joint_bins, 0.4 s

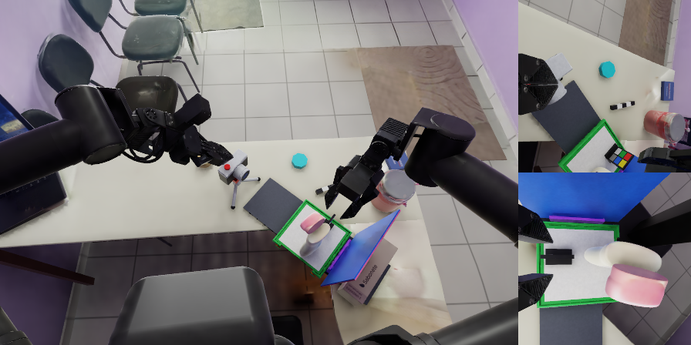R joints 67 -108 -59 -103 -18 -23 81, 347 -284 162, -24 23 -94, 67 74 1, 36. L joints -103 44 -97 -106 77 44 -23, 477 -2 218, 13 -63 -77, -98 -21 0, 0. Camera 81 -72 919, 45 -2 -89, -4 -100 0

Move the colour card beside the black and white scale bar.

140 124 134 127 140 130 110 83 128 128 128 128 128 128 128 0
